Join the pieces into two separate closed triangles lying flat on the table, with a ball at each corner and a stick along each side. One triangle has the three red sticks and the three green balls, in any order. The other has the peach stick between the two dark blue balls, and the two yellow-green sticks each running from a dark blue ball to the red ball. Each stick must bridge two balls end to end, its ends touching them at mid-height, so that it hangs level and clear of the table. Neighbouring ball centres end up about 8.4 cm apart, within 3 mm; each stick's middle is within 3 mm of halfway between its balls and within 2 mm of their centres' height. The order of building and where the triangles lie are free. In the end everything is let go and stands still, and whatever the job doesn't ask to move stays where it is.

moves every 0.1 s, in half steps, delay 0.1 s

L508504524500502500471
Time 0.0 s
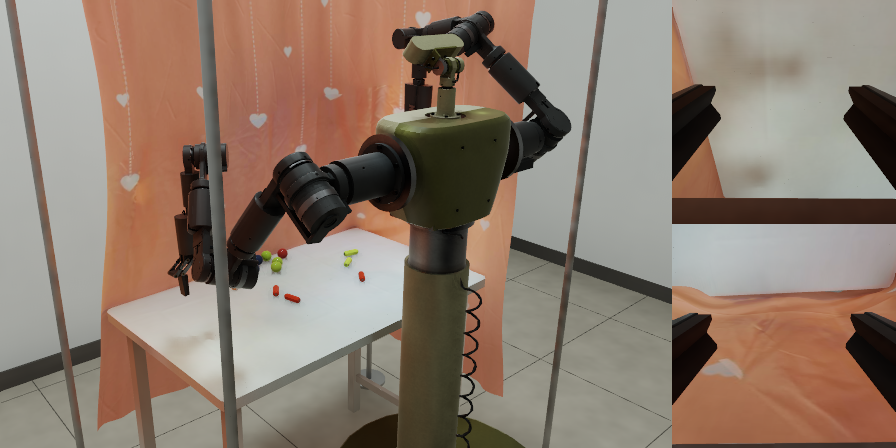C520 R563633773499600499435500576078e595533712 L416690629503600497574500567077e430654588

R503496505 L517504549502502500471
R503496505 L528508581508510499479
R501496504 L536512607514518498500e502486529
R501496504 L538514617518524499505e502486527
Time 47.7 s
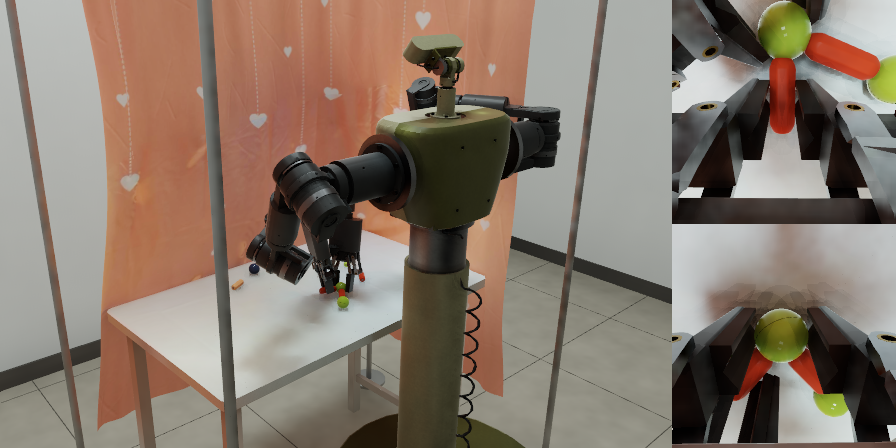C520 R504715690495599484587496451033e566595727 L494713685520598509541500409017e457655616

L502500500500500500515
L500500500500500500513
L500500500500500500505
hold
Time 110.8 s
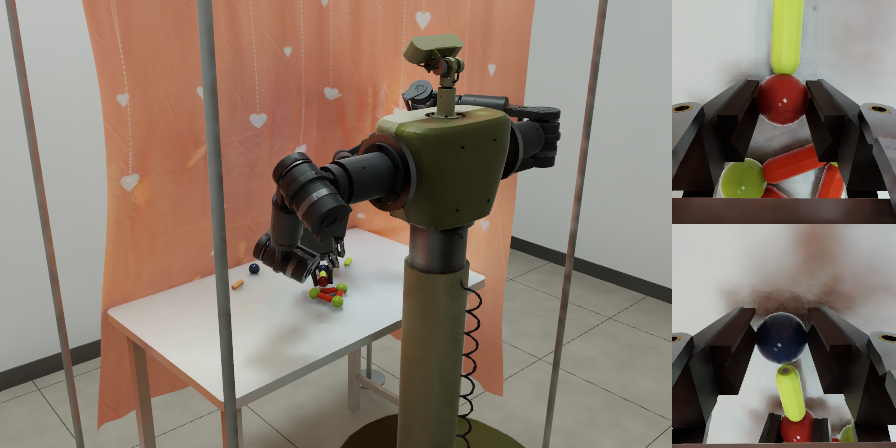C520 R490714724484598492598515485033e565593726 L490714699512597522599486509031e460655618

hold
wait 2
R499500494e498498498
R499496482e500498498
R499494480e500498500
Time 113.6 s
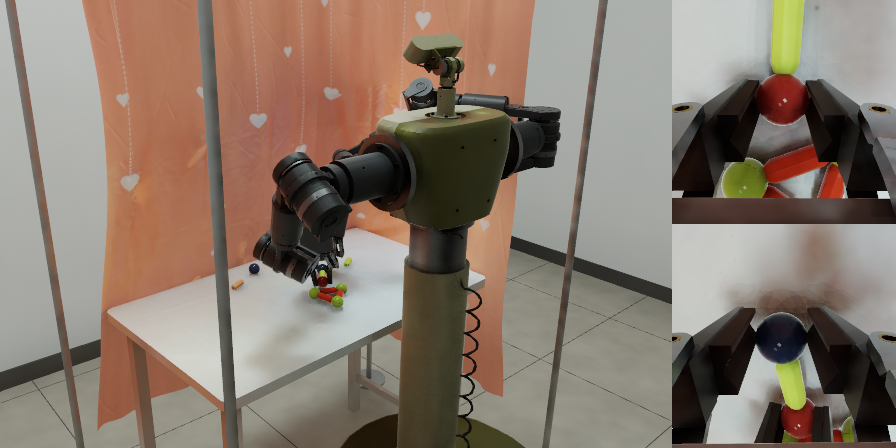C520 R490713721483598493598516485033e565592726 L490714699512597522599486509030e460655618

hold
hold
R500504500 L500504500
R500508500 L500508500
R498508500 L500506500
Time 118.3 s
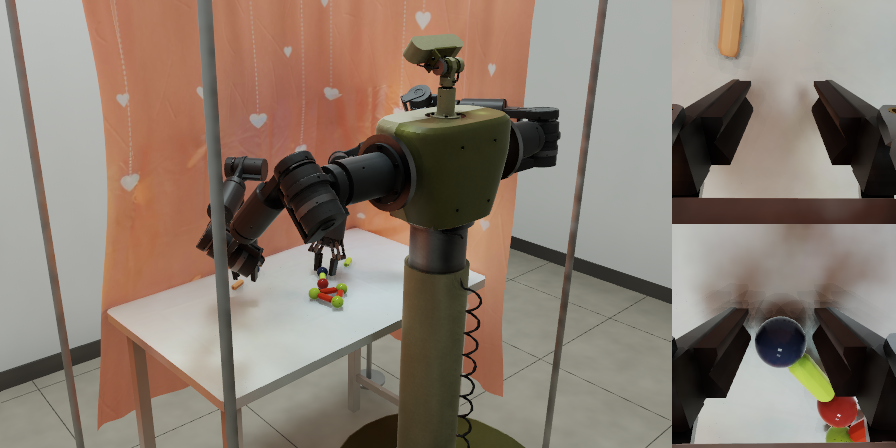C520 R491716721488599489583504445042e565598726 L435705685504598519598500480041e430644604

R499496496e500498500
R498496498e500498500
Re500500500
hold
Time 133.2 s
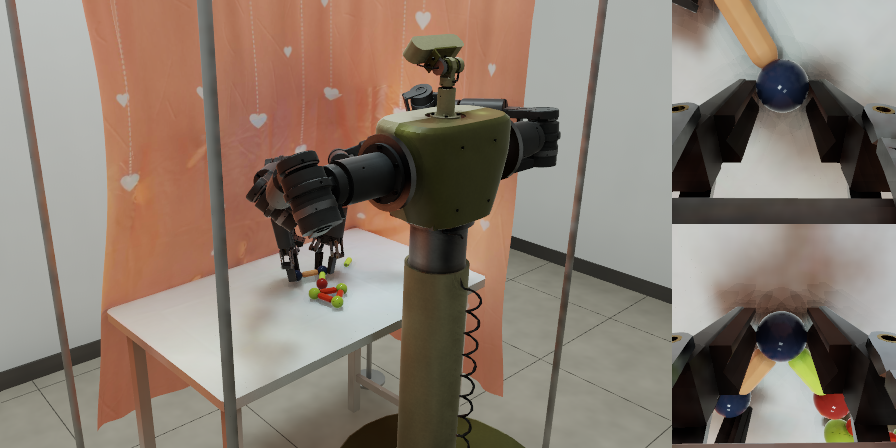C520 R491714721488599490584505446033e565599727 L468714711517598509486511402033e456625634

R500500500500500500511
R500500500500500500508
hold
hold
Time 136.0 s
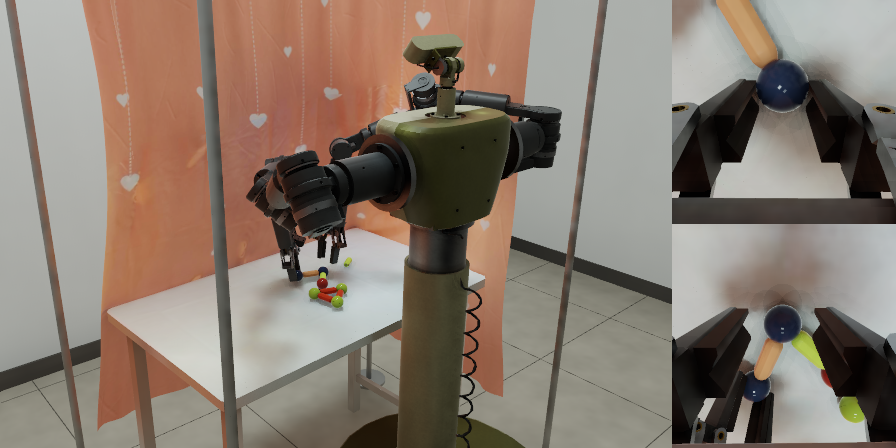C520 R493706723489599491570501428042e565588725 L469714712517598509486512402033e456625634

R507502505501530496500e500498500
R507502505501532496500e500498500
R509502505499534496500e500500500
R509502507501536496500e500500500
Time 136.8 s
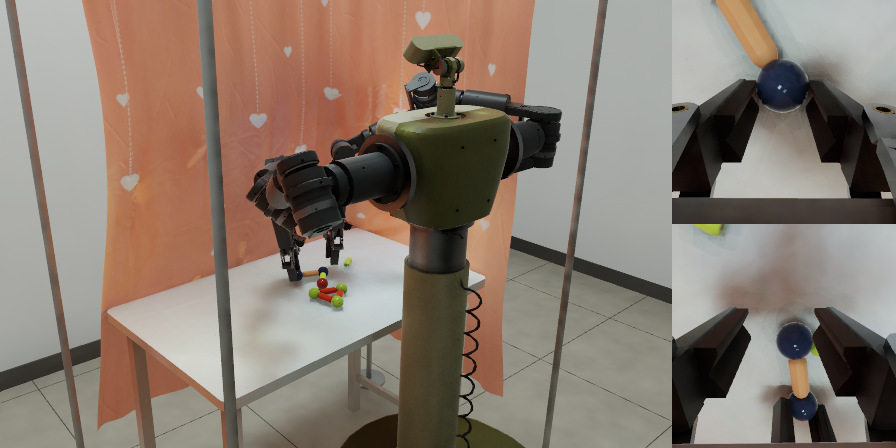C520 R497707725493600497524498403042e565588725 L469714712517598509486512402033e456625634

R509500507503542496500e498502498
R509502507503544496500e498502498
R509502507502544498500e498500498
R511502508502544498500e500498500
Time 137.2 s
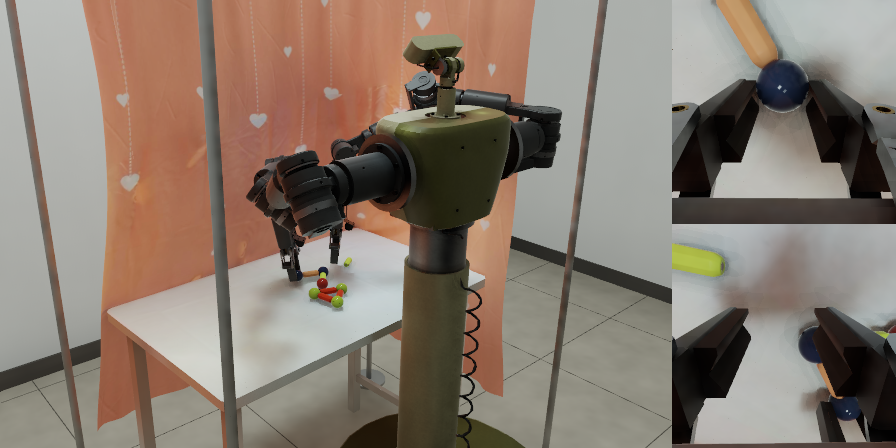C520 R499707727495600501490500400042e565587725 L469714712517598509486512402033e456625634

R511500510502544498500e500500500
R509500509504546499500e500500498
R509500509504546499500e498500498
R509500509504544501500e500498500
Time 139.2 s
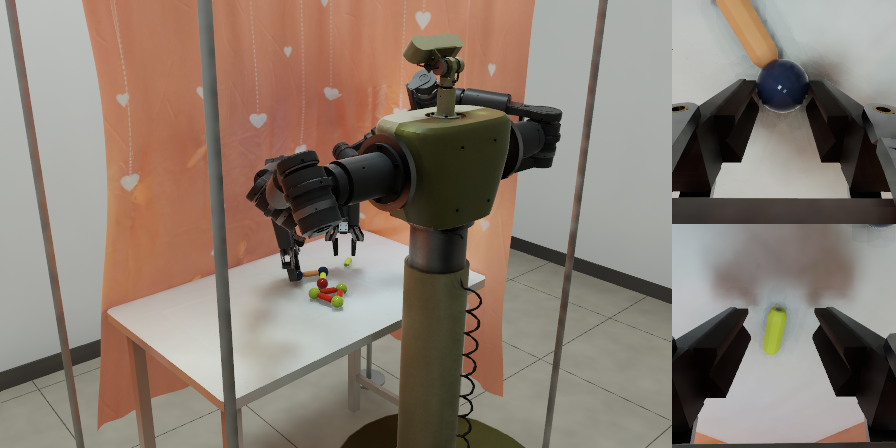C520 R507706736502598519400501507042e565586725 L469714712517598509486512402033e456625634

R501500504504520503500e498500498
R503500505503518505500e502498502
R504498503503514505500e502496502
R501498504502510502500e500500500
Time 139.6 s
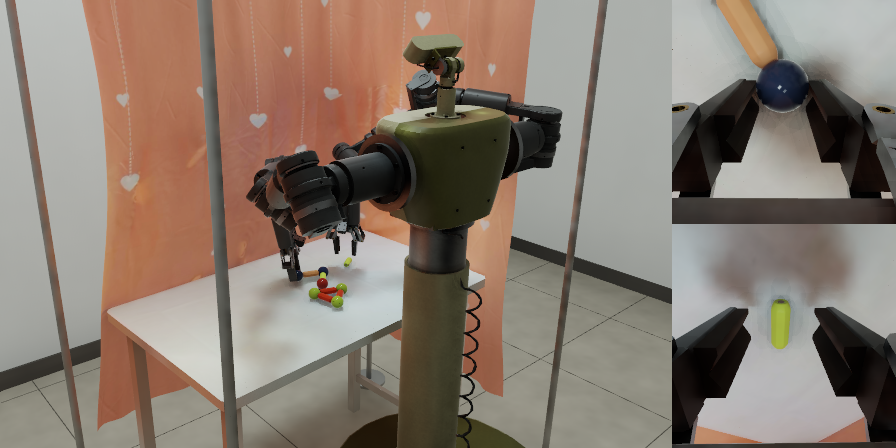C520 R508706737503598521402498522042e565586725 L469714712517598509486512402033e456625634

R499500504502508500500e498502498
Re498502498
Re502498502
hold
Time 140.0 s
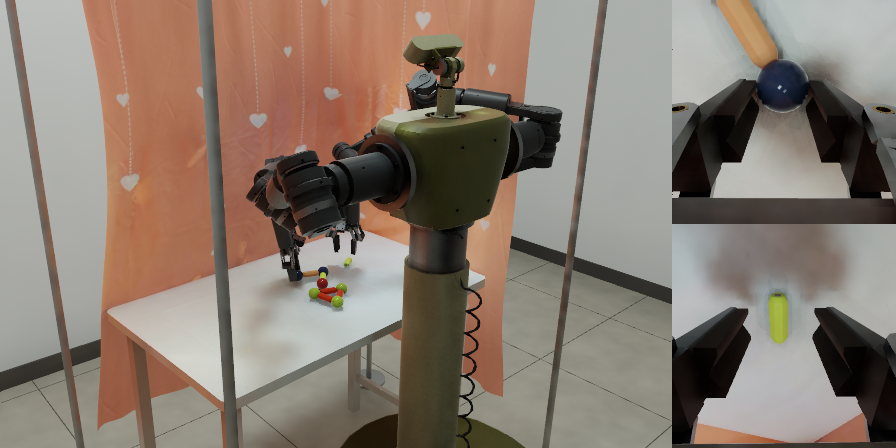C520 R507705739503597522404497526042e565586725 L469714712517598509486512402033e456625634

hold
hold
hold
R503522507e501512506
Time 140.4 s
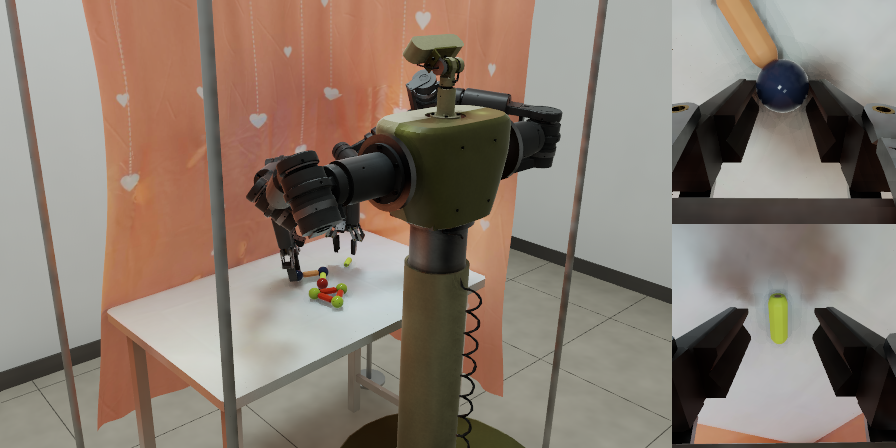C520 R507705739503597522404497526042e565587725 L469714712517598509486512402033e456625634

R509564522500498502500e498538510
R510572524e498542510
R507536509e497524504
R502508500
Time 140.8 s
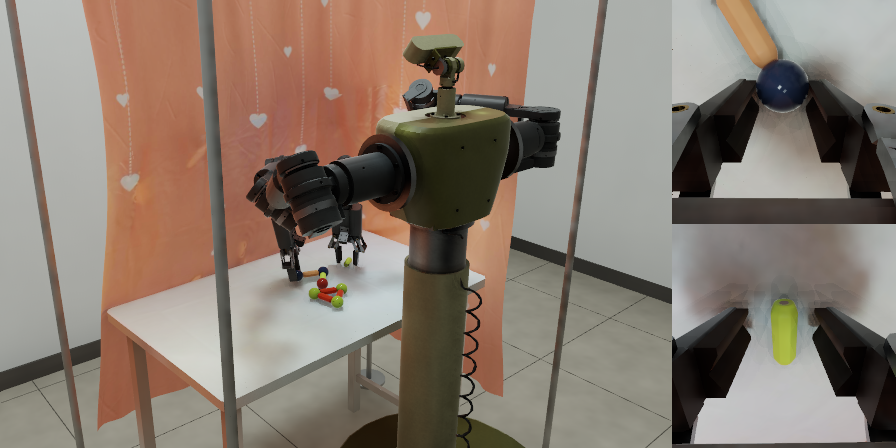C520 R509716741503597522403497526042e565592726 L469714712517598509486512402033e456625634

hold
hold
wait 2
R500500498500498500466
R500500500500498500466
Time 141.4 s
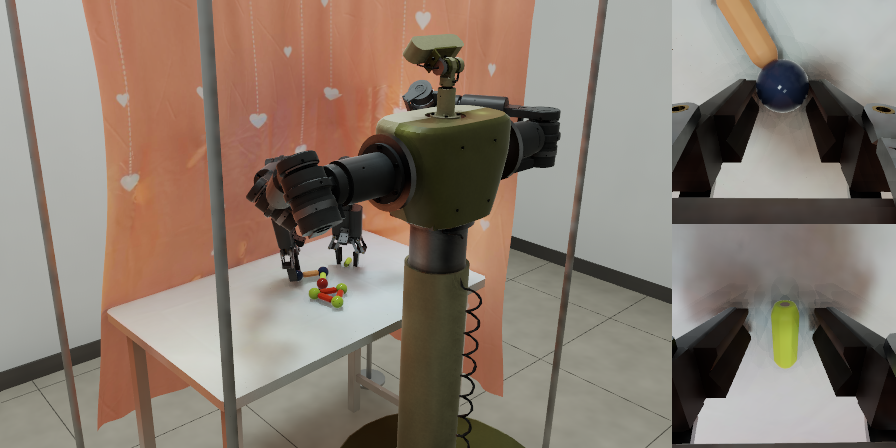C520 R509717741503598522403497526037e565593726 L469714712517598509486512402033e456625634

R500500500500500500477
R502500500500500498493
R500500500500500500493
R500502498500500500493
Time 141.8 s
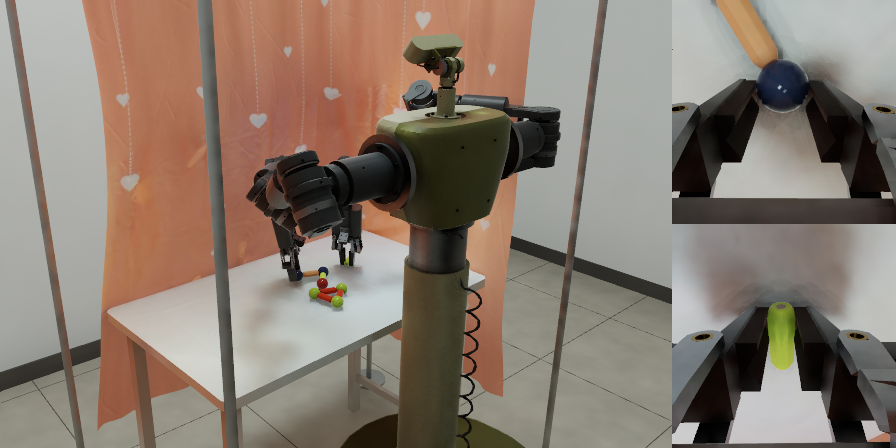C520 R509716742502597523403497525016e565593726 L469714712517598509486512402033e456625634

hold
hold
hold
hold
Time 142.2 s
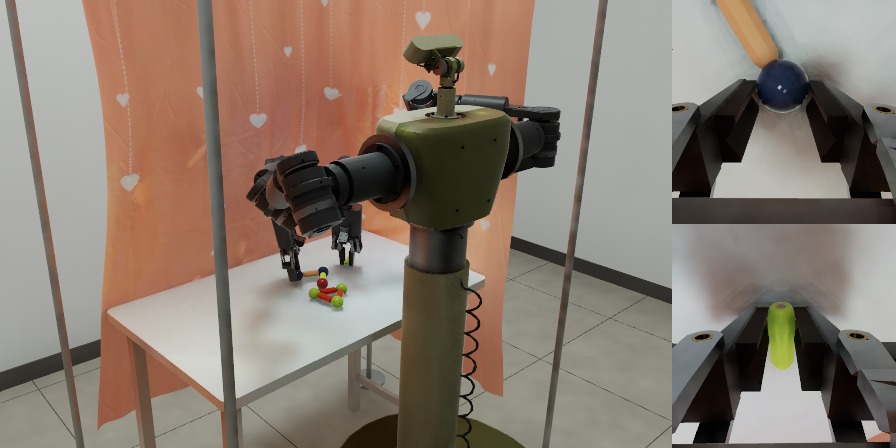C520 R509716742502597523403496525016e565592726 L469714712517598509486512402033e456625634

R499476494
R498452490
R498450490
R497452491e515482519
R499474494e513500520
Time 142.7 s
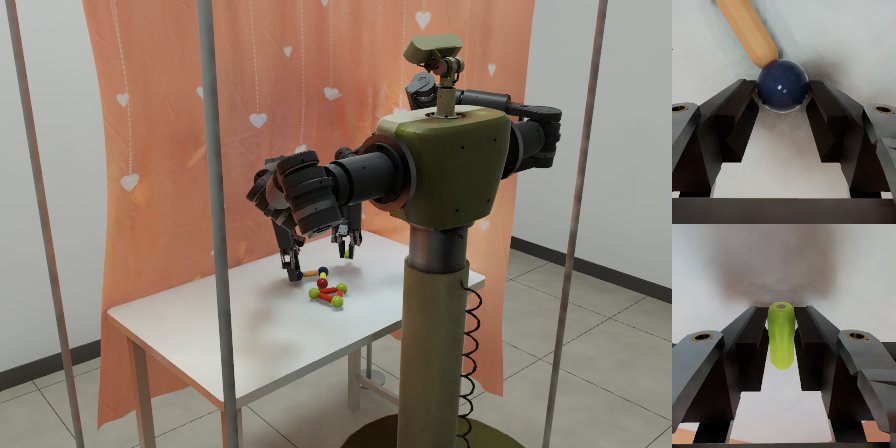C520 R508708739503597522403497525016e566587726 L469714712517598509486512402033e456625634

R500494502
hold
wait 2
R497500493498494500490e500498500
R485496477496480501490e500492498
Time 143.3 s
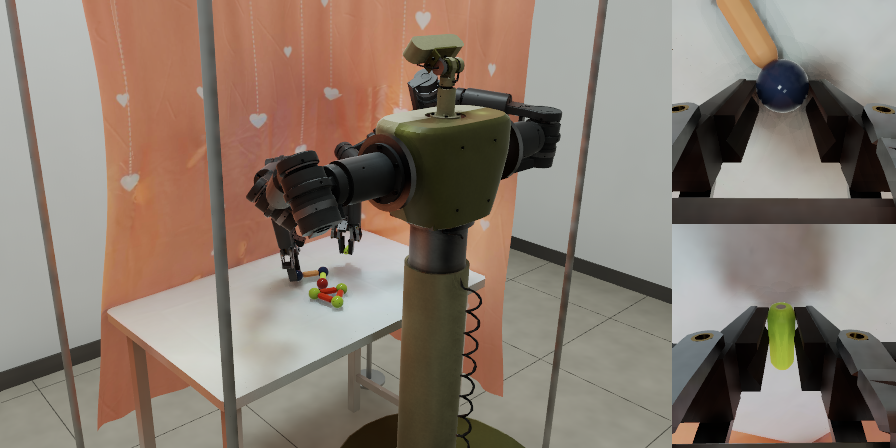C520 R508705739502597522403497524016e567587728 L469714712517598509486512402033e456625634

R472492459493466503490e497486491
R462490444491454503490e496484487
R459488435491448503490e494482485
R462486431493448505490e496480485
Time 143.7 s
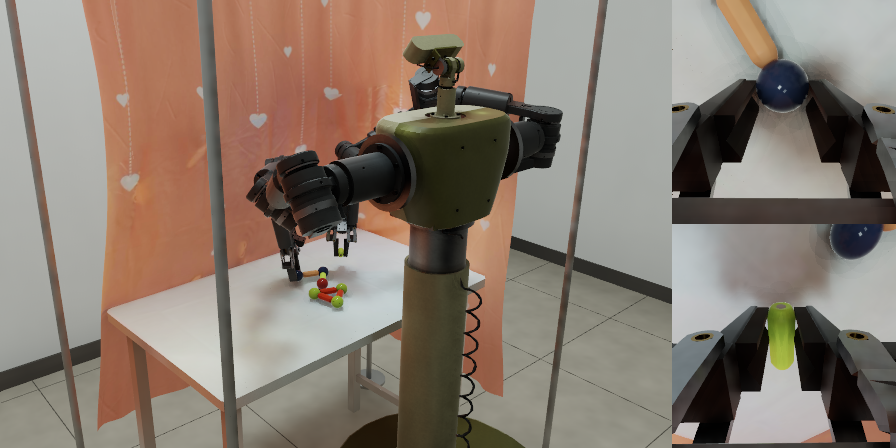C520 R502704730495598517400496495016e567585726 L469714712517598509486512402033e456625634

R467486436495452505490e498480488
R475488450495462503490e498486488
R487494470497478504490e499490494
R494498487500492502490e500496498
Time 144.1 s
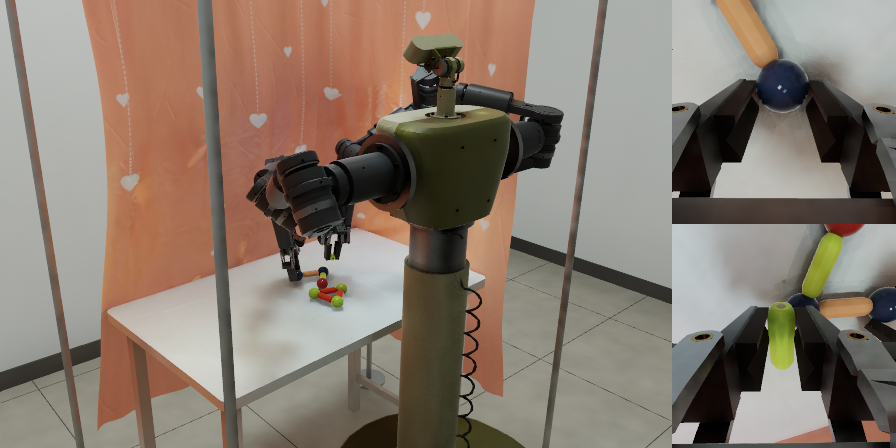C520 R496702718488599510407492464016e566581724 L469714712517598509486512402033e456625634

hold
hold
hold
hold
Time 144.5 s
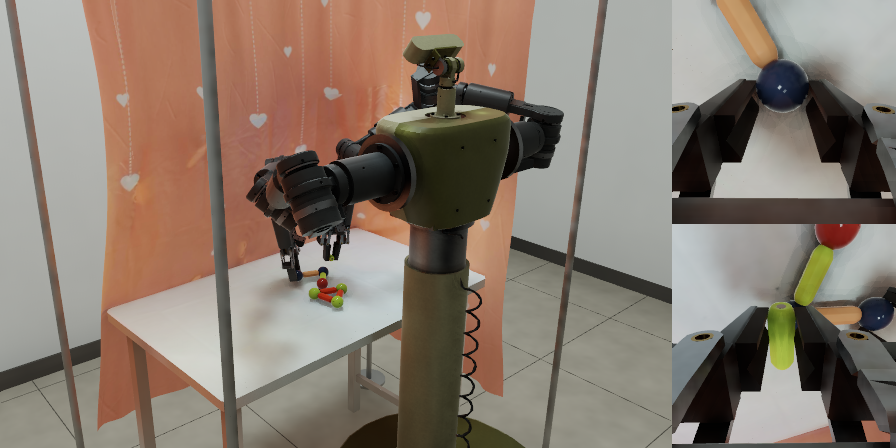C520 R496702716487599509408491462016e566581724 L469714712517598509486512402033e456625634

R495502493500492502490e500502500
R482504473499472504490e498506500
R469506453499452508490e498512500
R463508440498444510490e498514502
R466504442500450510490e496514499
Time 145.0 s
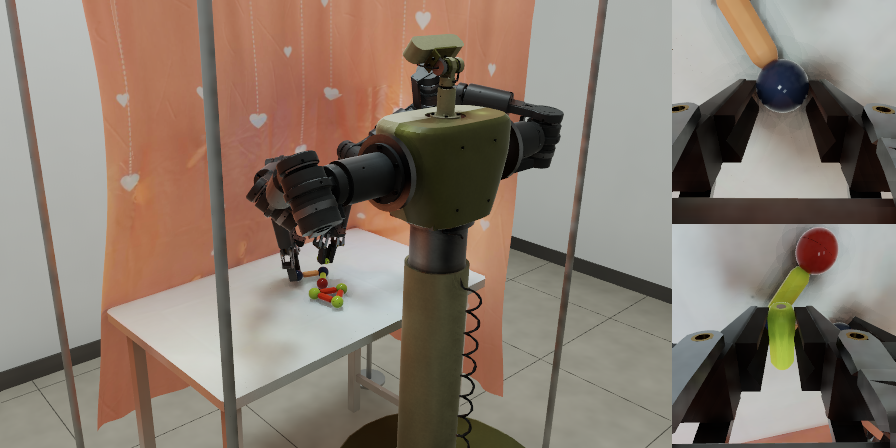C520 R491702710481598505422488439016e566582724 L469714712517598509486512402033e456625634

R480502462501468508490e498508500
R492500487499488504490e500502500
hold
hold
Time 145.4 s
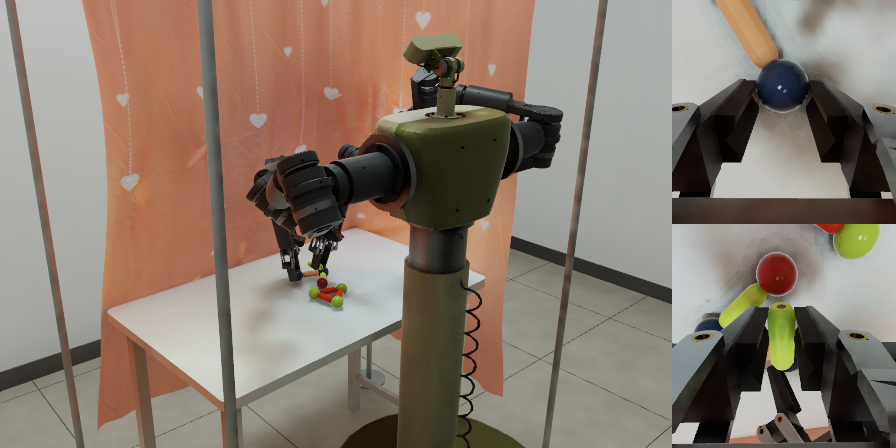C520 R487703702475597500436484425016e565584724 L469714712517598509486512402033e456625634

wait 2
R486506496500496500490e494522499
R466520495500492502490e490560500
R468524497e492564501
R488512500e496534499
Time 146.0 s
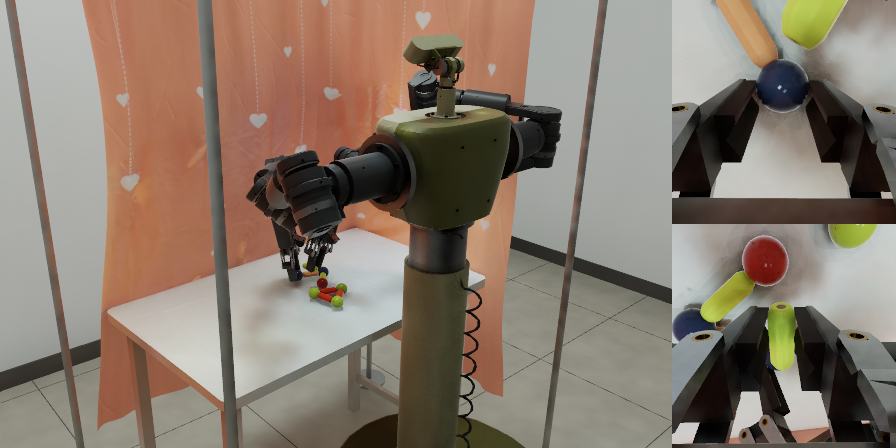C520 R483705702475597499439484422016e565589724 L469714712517598509486512402033e456625634

R498504498
hold
hold
hold
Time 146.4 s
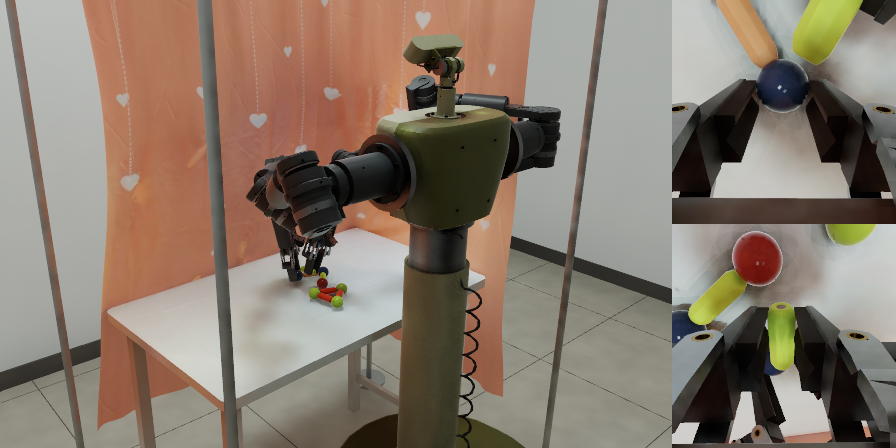C520 R482706702475597499439483422016e564594724 L469714712517598509486512402033e456625634

hold
R500516500e498514498
R500544500e496542499
R502550500e498548500
R504528499e498524498
R502506498
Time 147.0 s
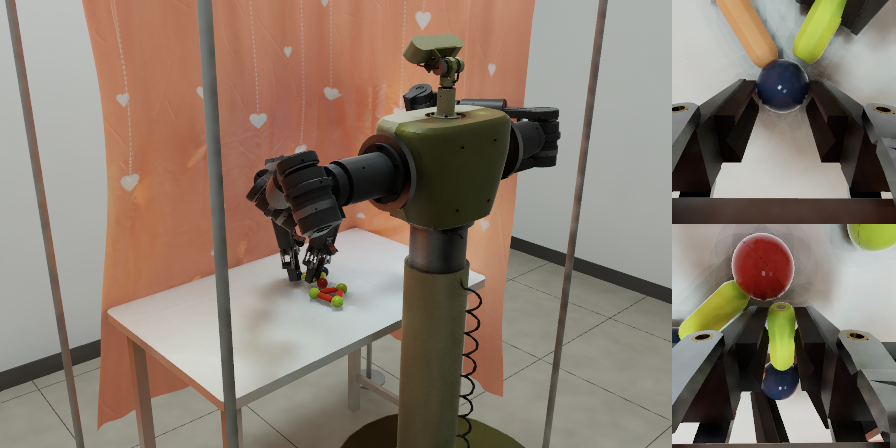C520 R482713702475597499439483422016e564600724 L469714712517598509486512402033e456625634

hold
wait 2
R502500500e498498498
R504498503e500492500
R506498503e500490500
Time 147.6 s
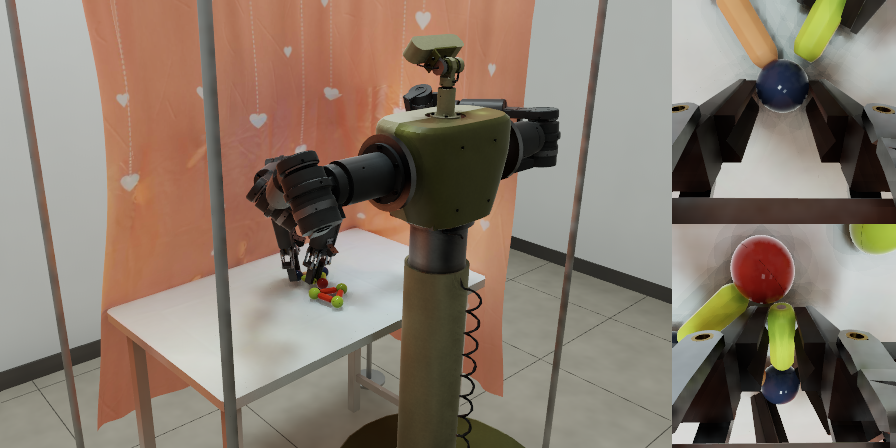C520 R482714702475597499439483422016e564600724 L469714712517598509486512402033e456625634

Re500494498
hold
hold
hold
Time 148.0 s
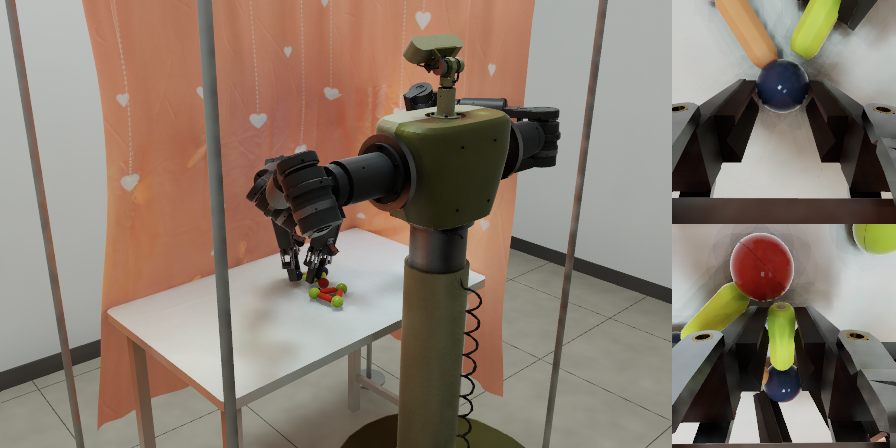C520 R483713702475597499440483422016e564599724 L469714712517598509486512402033e456625634

hold
R495500503e499506496
R486500510e497520495
R486502512e499524496
R493502505e499512496
hold
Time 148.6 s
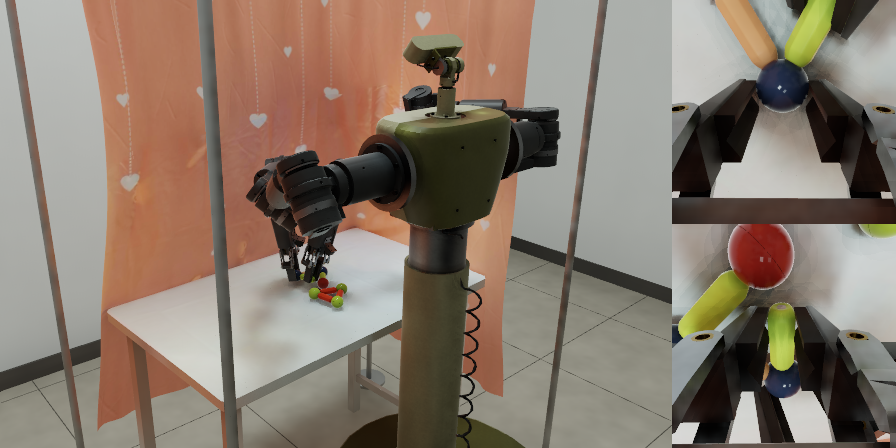C520 R481714703475597499439483422016e564601724 L468714712517598509486512402033e456625634

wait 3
Re498500498
R500496500e498498498
R500494500e498498498
Re498500498
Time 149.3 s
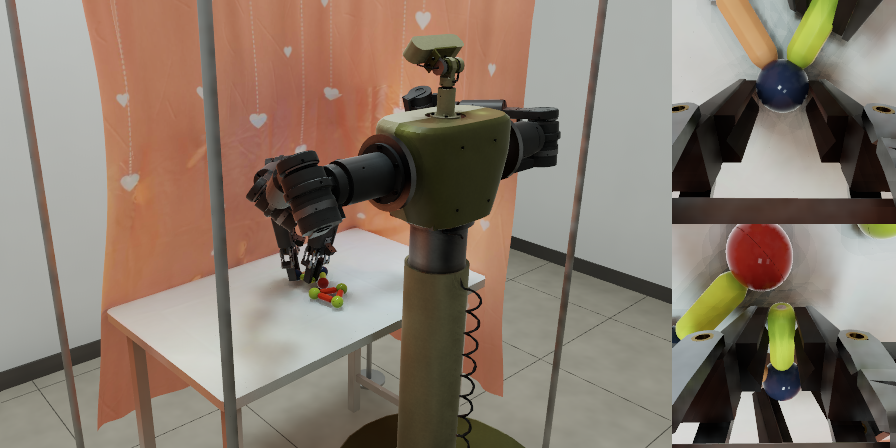C520 R481714703475597499439483423016e564601724 L469714712517598510486512402033e456624634

hold
hold
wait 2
R500500500500498500515
R500500500500498500515
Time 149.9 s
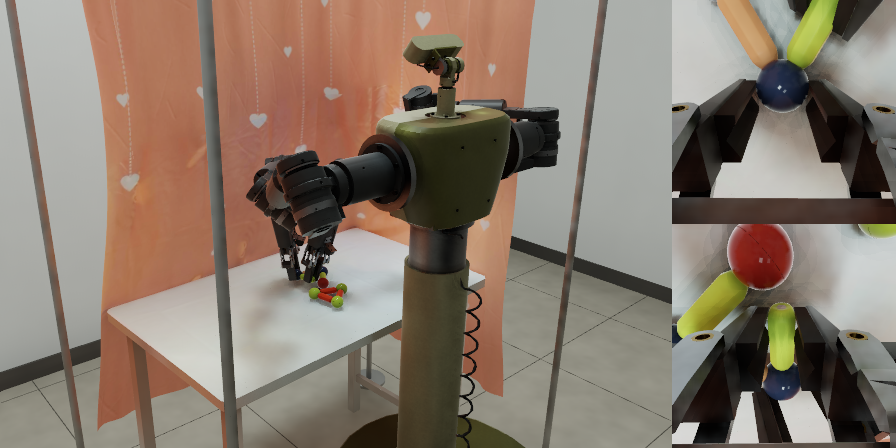C520 R481713703475597499439484422017e564601724 L469714712517598510486512402033e456624634

R500500500500500500513
R500502500500500498505
hold
hold
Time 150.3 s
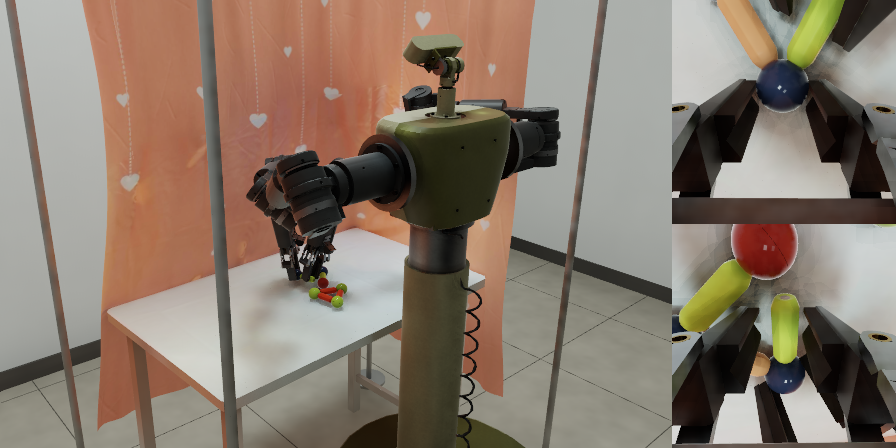C520 R480713705475597500439484422029e564601724 L469714712517598510486512402033e456624634

hold
R508470501
R514440500
R508460501
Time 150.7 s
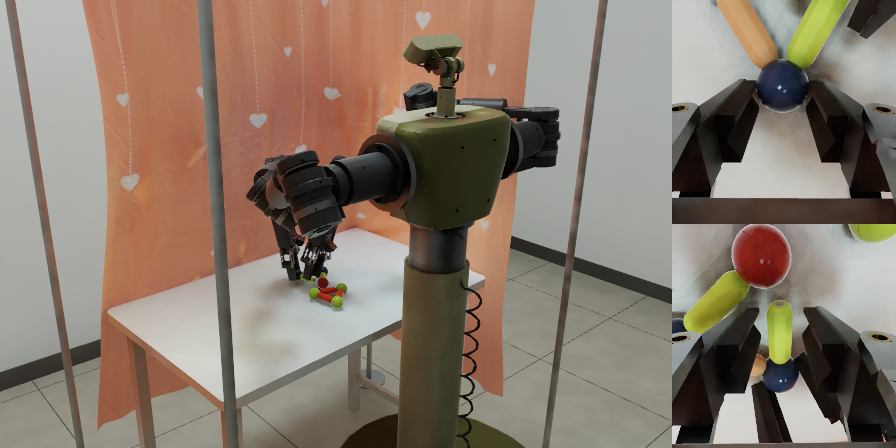C520 R482709703475597499440484421029e564599725 L469714712517598510486512402033e456624634

R501490504e505502509
Re503510507
hold
hold
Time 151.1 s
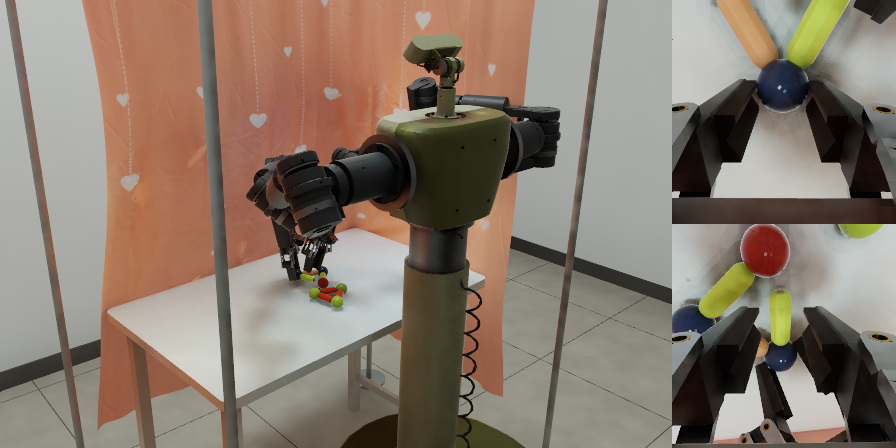C520 R482705704475597499440484422029e565596727 L469714712517598510486512402033e456624634

R505500497498502500500e500494500
R518500489495508495500e499482496
R534498479490512488500e498470490
R538492478486516488500e498462488
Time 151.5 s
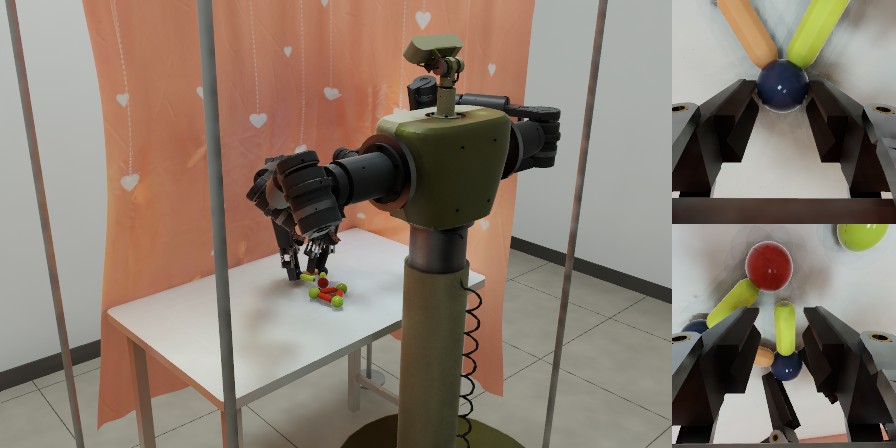C520 R486706703478598497436484425029e566593726 L469714712517598510486512402033e456624634

R538492476486520488500e500460488
R529490482489518490500e498466488
R518492487493510495500e499478492
R507496495e501492496
